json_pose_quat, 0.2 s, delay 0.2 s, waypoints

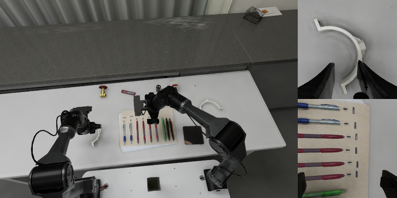R 299 -2 149, 19 28 -94, 98 2 20, 90. L 261 294 87, 27 1 -96, 2 -100 0, 29. Camera -109 9 942, 52 -2 -85, -8 -100 -2
{"right": {"position": [0.299, -0.002, 0.149], "rotation": [0.029, -0.680, -0.714, -0.166], "gripper": 0.090}, "left": {"position": [0.261, 0.294, 0.087], "rotation": [0.001, -0.991, -0.010, -0.135], "gripper": 0.029}}

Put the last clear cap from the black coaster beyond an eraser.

{"right": {"position": [0.301, -0.002, 0.144], "rotation": [0.029, -0.682, -0.712, -0.165]}, "left": {"position": [0.261, 0.295, 0.087], "rotation": [-0.001, -0.992, -0.011, -0.129], "gripper": 0.030}}
